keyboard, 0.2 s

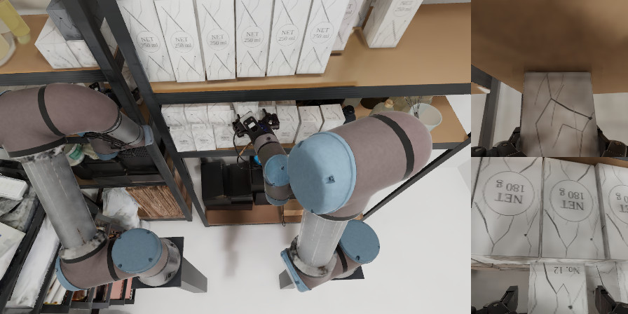R 41 717 593, -23 30 93, -97 0 -24, 87. L -470 804 809, 18 35 92, -98 0 19, 78. Camera 876, -1 86 50, 100 2 0

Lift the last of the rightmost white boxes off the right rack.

L> x18
